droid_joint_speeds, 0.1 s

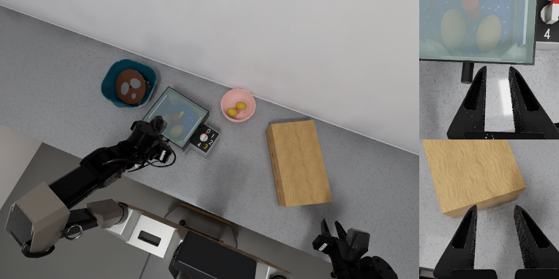R joints -13 59 -33 7 16 -14, 259 -342 215, 75 14 -64, 18 -98 0, 39. L joints -21 80 -60 28 5 -10, 305 246 216, 58 -9 -81, -17 -99 -1, 24. Camera 204 38 907, 22 9 -97, 38 -92 0

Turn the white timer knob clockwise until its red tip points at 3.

[0.00, 0.00, 0.00, 0.00, 0.00, 0.00, 0.59, -0.12, 0.33, -0.45, 0.25, 0.02, -0.03, 0.76]
